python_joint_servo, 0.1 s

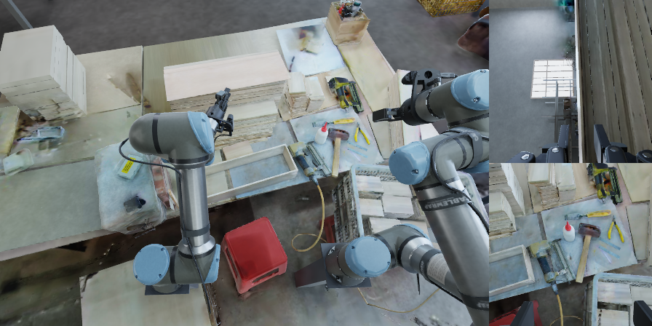R joints -74 -54 -111 -79 82 15, 367 -408 609, 48 -2 -88, -2 -100 2, 88. L joints -90 -136 -112 69 68 89, 700 101 389, 92 -40 0, 0 0 -100, 25. Camera -111 49 1242, 47 -1 -88, -3 -100 0
right.servo_j([-1.292, -0.936, -1.940, -1.382, 1.434, 0.257])
right.gripper.move(0.088)
left.servo_j([-1.565, -2.381, -1.949, 1.205, 1.185, 1.562])
left.gripper.move(0.025)

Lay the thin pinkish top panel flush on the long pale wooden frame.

left.servo_j([-1.582, -2.401, -1.893, 1.170, 1.201, 1.562])
left.gripper.move(0.020)
